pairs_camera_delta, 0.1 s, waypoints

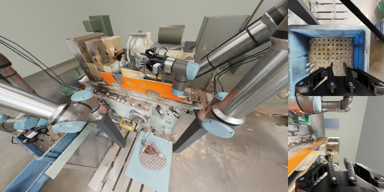R -9 -246 517, -77 -44 47, -3 -70 -71, 44. L -844 353 686, 1 69 72, -37 67 -64, 40. Camera 881, -4 -70 -71

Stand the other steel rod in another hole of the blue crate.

R: position x=+0 y=+0 z=+0 rotation rx=+0.0 ry=-0.1 rz=-0.1 grip=-1 | L: position x=-1 y=-41 z=-40 rotation rx=-0.1 ry=-0.2 rz=-0.3 grip=+1
